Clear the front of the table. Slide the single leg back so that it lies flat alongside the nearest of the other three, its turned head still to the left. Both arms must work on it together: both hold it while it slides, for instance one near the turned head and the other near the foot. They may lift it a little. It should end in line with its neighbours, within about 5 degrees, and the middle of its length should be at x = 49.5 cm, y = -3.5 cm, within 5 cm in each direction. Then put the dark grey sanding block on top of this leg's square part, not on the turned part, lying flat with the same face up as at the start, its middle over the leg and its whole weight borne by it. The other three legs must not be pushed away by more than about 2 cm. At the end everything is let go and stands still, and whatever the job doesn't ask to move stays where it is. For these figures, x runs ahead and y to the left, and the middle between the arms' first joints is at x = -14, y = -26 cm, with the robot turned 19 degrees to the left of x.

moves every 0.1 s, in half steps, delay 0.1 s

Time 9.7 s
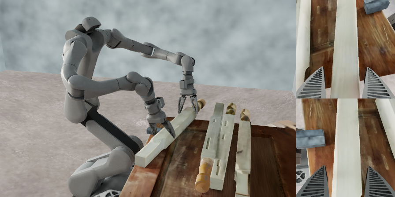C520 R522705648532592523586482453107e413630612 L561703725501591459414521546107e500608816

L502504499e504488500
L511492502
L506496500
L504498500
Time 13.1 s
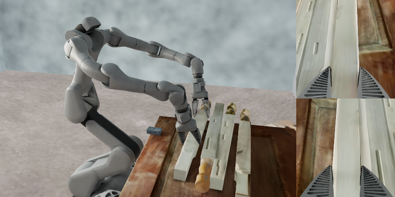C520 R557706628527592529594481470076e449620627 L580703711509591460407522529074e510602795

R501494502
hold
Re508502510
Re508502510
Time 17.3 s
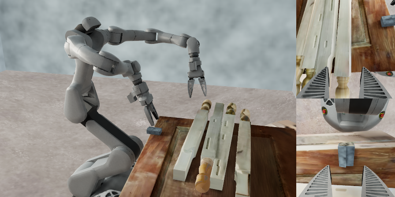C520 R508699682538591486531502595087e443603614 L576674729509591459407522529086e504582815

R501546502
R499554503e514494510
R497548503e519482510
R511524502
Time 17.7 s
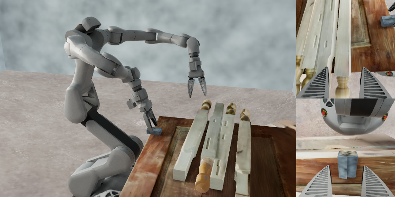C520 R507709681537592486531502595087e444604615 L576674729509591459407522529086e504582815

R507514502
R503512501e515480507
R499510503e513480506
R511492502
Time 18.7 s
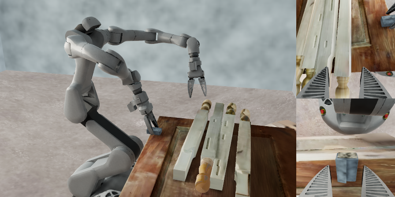C520 R508712681538591486531502595087e447601617 L576674729509591459407522529086e504582815

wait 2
R500500500500500500495
R500500500500500500495
R500500500500500500491
R500500500500500500491
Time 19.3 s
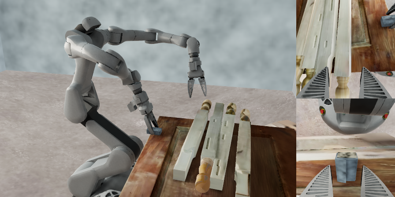C520 R508712682538591486531502595080e447601617 L576674729509591459407522529086e504582815

R500500500500500500491
R500500500500500500491
R500500500500500500491
R500500500500500500491
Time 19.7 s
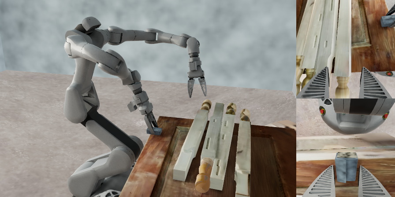C520 R508712682538591486531502595064e447601617 L576674729509591459407522529086e504582815

R500500500500500500491
R500500500500500500491
R500500500500500500491
R500500500500500500491
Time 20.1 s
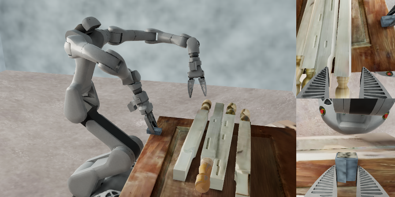C520 R508712682538591486531502595054e447601617 L576674729509591459407522529086e504582815

R500500500500500500495
R500500500500500500495
R504476499500500500495
R508450497500500500506
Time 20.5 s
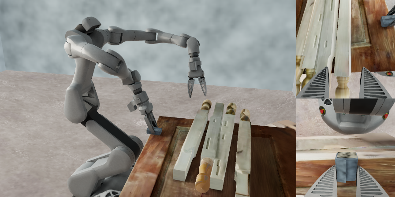C520 R508711682538591486531502595053e447600617 L576674729509591459407522529086e504582815

R531426486
R556416477e509414497
R583424469e514414503
R603430466
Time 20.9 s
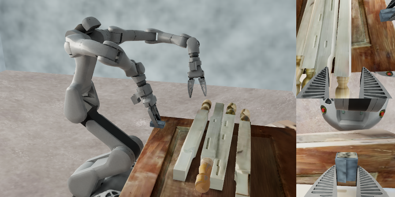C520 R515699680537592487532501595053e448591617 L576674729509591459407522529086e504582815

R604448464
R601464462
R604478464
R605486466
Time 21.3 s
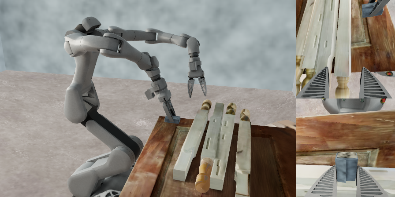C520 R537689673538591486531501595053e452583620 L576674729509591459407522529086e504582815

R603500466
R599514468
R578524475
R560530482
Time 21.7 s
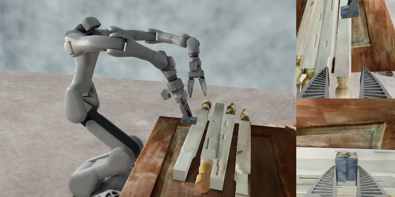C520 R559688665539591486532501595053e459585628 L576674729509591459407522529086e504582815

R539532490
R525530493
R509528497
R499526498
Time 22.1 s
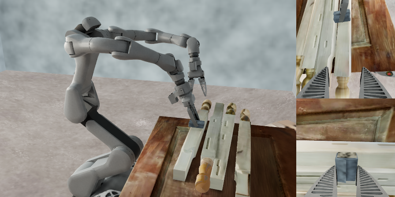C520 R567693663539591486532501595053e463590634 L576674729509591459407522529086e504582815

R494522500
R495516498
R497510497
R497508497
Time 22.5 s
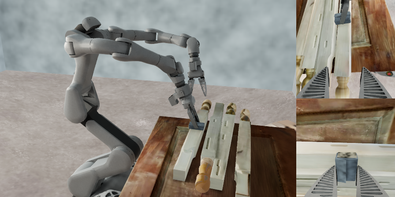C520 R567695663539591486531501595053e463591635 L576674729509591459407522529086e504582815

R497506497
R497506497
R497506497
R497506497
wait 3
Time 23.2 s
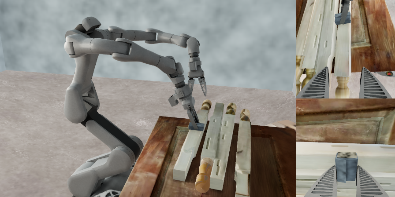C520 R567696663538591486531502595053e463592635 L576674729509591459407522529086e504582815

R500500500500500500525
R500498500500500500525
R500496500500500500515
R500492500
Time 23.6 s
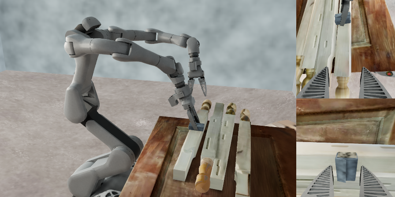C520 R567696663538591486531502595076e463591635 L576674729509591459407522529086e504582815

R500466500
R499440498
R492406490
R482386481
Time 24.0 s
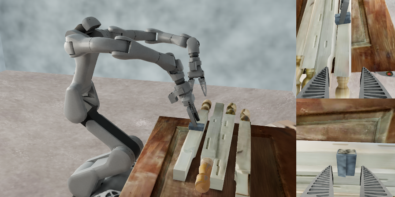C520 R566689663538591486531502595077e462588633 L576674729509591459407522529086e504582815

R459396460
R438414442e434458424
R435444441e433478429
R444468446
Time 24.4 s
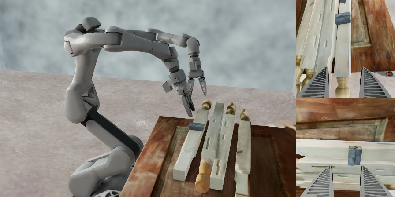C520 R556672656538591486531502595077e454578623 L576674729509591459407522529086e504582815

R459482460
R474484469
R487490483
R497492492
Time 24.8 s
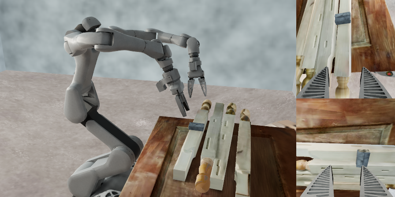C520 R549670649538591486531501595077e446576615 L576674729509591459407522529086e504582815

R500494496
R500494496
R500494496
R500494496
R499496498
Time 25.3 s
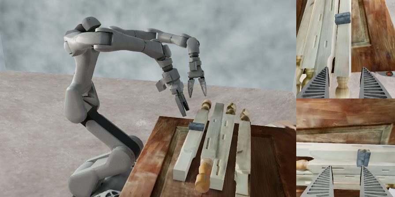C520 R548669649538591486531501595077e446576615 L576674729509591459407522529086e504582815

hold
hold
hold
hold
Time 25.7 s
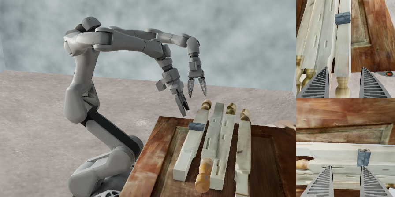C520 R548669649538591486531501595077e445576615 L576674729509591459407522529086e504582815

hold
hold
hold
hold
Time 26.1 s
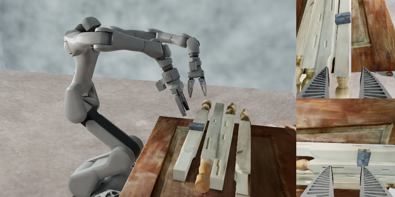C520 R548669648538591486531501595077e445576615 L576674729509591459407522529086e504582815

hold
hold
hold
hold
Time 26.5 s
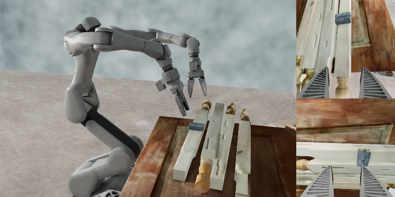C520 R548669648538591486531502595077e445576615 L576674729509591459407522529086e504582815

done
